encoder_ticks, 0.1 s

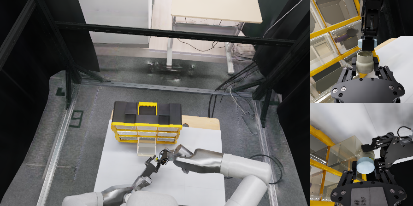R joints 94 36 -113 -111 -81 -46 10, 353 -17 170, 11 37 -92, -91 40 5, 33. L joints -14 33 85 -83 5 -30 55, 351 7 126, 83 -51 20, -44 -84 -33, 33. Camera 56 15 1346, 48 3 -87, 10 -99 2
3114,2455,766,788,1121,1527,2158,33,1889,2419,3021,1105,2101,1712,2679,33

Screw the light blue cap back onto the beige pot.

3116,2448,772,789,1130,1524,2163,1,1891,2408,3017,1110,2098,1719,2686,0
